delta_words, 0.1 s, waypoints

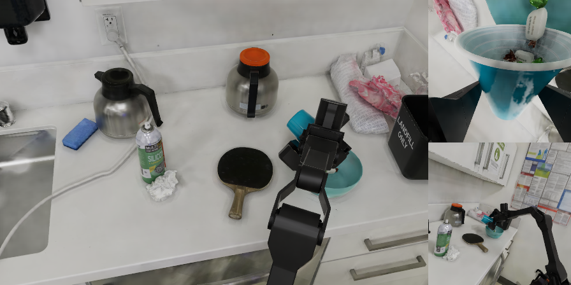R 257 735 787, 7 53 84, -66 66 -36, 74. Camera 870, 1 70 71, 100 -2 0

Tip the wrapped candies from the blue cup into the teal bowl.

R right 33 down 4 near 1 tipaway 2 cw 12 tipleft 20 close 3
